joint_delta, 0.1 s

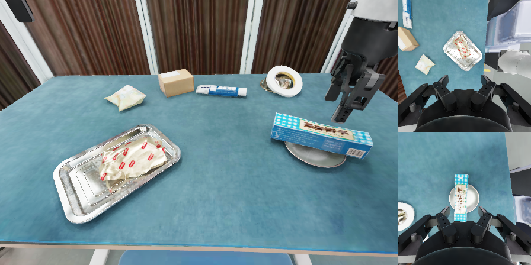R joints -5 -8 1 -156 0 147 58, 400 -280 128, 0 0 -100, -95 30 0, 75. L joints 0 -40 -1 -154 0 113 44, 330 246 297, -1 0 -100, -100 -1 1, 85. Camera 82 -22 335, 75 5 -66, 4 -100 -3

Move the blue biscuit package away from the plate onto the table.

R498539500514501522517501
